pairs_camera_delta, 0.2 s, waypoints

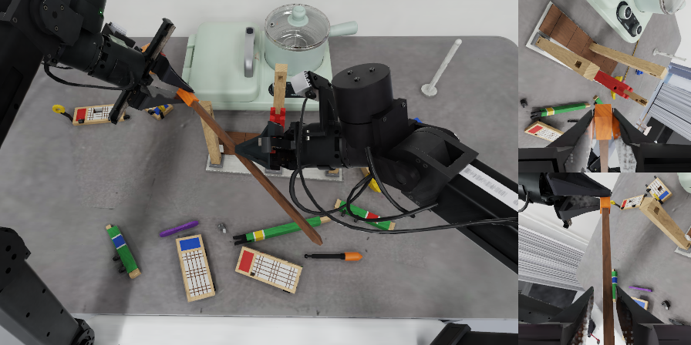R -17 -32 504, -86 0 51, 51 0 86, 22. L -123 -128 562, 65 19 74, 60 -72 -34, 15. Camera 702, 0 -49 -87

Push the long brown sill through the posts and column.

R: position x=+9 y=+3 z=-4 rotation rx=-0.7 ry=-0.1 rz=-0.5 grip=+1 | L: position x=-10 y=+1 z=-1 rotation rx=-0.9 ry=-0.8 rz=-1.4 grip=-15
